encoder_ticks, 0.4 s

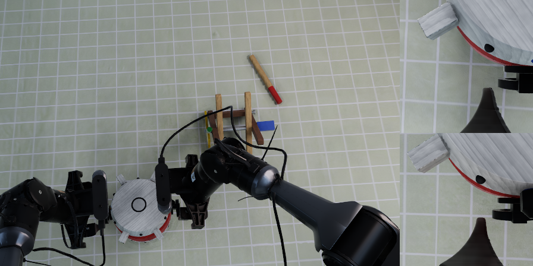R joints 48 111 -85 21 56 -55, 242 66 79, -10 33 -94, 99 6 -9, 52. L joints 5 77 -40 -26 54 107, 229 237 82, 11 -35 -93, -99 -7 -10, 51. Camera -5 42 1074, 37 -2 -93, -4 -100 0
2591,3310,1083,2291,2684,1418,52,2110,2923,1588,1753,2665,3267,51

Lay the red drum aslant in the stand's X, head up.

2591,3310,1083,2291,2684,1418,52,2102,2930,1585,1763,2665,3266,52
